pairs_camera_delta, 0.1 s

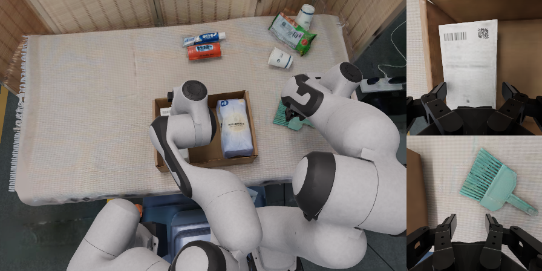R 337 -66 1131, -18 31 93, 98 -6 20, 45. L -98 -21 1135, -23 31 92, 97 -3 25, 85. Camera 1184, -1 -30 -95

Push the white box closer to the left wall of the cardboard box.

R: position x=+23 y=-7 z=+19 rotation rx=+2.4 ry=-1.1 rz=-14.4 grip=+1 | L: position x=-17 y=+7 z=+2 rotation rx=-1.0 ry=-3.1 rz=+0.6
